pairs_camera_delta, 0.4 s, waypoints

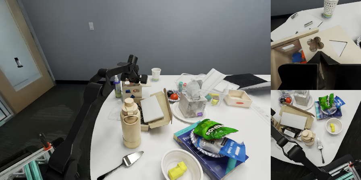R 9 -63 915, 27 26 93, 94 14 -31, 0. Camera 573, -4 -85 -52

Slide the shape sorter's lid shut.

position x=-25 y=+7 z=+1 rotation rx=-3.2 ry=-3.3 rz=-0.9
